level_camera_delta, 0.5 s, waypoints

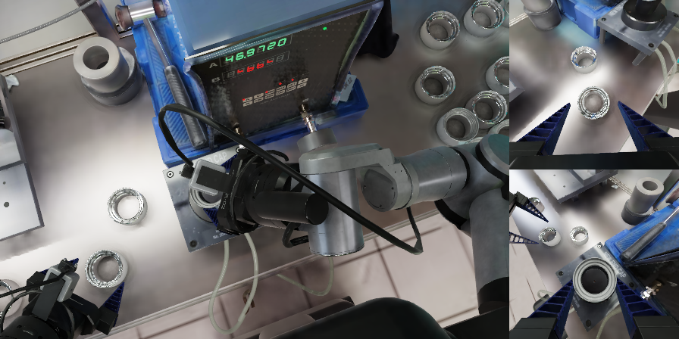R -70 789 127, -63 76 17, 26 0 97, 68. L -281 868 -14, 30 73 61, 89 0 -45, 94. Camera 926, 0 98 20, 100 0 0

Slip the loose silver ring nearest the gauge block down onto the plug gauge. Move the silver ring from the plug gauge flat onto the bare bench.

R501506500500500500487 L499496499500500500502
